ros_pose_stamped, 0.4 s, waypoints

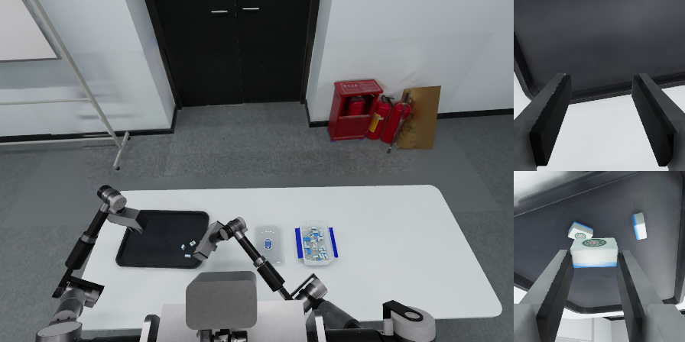R 461 208 94, 23 50 -83, -90 43 1, 22. L 491 464 194, 1 0 -100, -26 -97 0, 32. Camera -62 -64 1258, 63 0 -78, -2 -100 -2
right_pose: {position: {x: 0.4613, y: 0.2080, z: 0.0940}, orientation: {x: -0.512, y: 0.809, z: 0.158, w: 0.243}}
right_gripper: {position: 0.0223}
left_pose: {position: {x: 0.4912, y: 0.4636, z: 0.1942}, orientation: {x: 0.992, y: -0.130, z: 0.006, w: 0.000}}
left_gripper: {position: 0.0323}

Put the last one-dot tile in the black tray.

right_pose: {position: {x: 0.4726, y: 0.2464, z: 0.0427}, orientation: {x: -0.516, y: 0.806, z: 0.160, w: 0.243}}
right_gripper: {position: 0.0163}
left_pose: {position: {x: 0.4913, y: 0.4669, z: 0.1947}, orientation: {x: 0.992, y: -0.130, z: 0.005, w: 0.002}}
left_gripper: {position: 0.0316}
